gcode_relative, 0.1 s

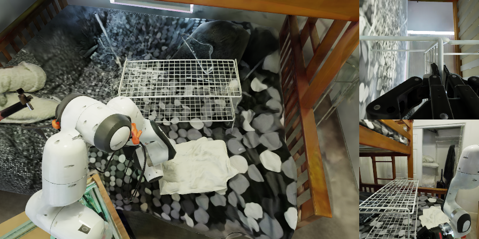R 385 384 173, 20 98 0, 0 0 100, 8. Camera 203 -330 1146, 31 50 -81, 85 -53 0

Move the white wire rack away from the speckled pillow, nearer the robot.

G91 G1 X1.9 Y-4.4 Z10.5 A1.3 B1.0 C0.0 S0.1
